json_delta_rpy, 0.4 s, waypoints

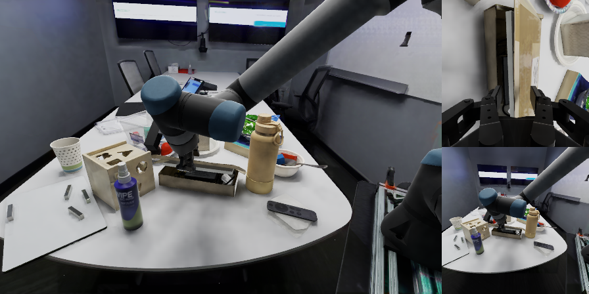R 572 143 128, 22 -54 -81, 32 -74 59, 40. Camera 187 565 446, 51 -75 -43, -82 -57 3

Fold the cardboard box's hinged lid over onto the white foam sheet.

{"arm": {"position": {"x": 0.0, "y": 2.3, "z": 5.3}, "rotation": {"roll": -0.1, "pitch": -0.5, "yaw": -0.1}}}
